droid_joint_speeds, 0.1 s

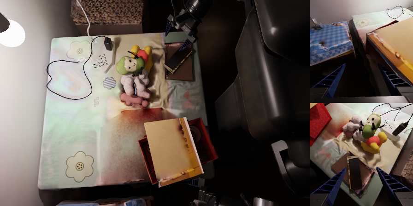R joints 32 -26 -32 -133 -71 77 -141, 216 -333 137, 51 37 -78, 61 -79 3, 95. L joints 50 51 -1 -129 27 8 81, 236 321 111, 78 -21 -59, -26 -96 0, 103. Camera 331 194 956, -2 -28 -96, -100 6 0

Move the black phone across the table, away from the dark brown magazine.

[0.06, -0.02, 0.02, 0.12, -0.08, 0.01, -0.13, 0.10, 0.00, 0.00, 0.00, 0.00, 0.00, 0.00, 0.00, 0.00]
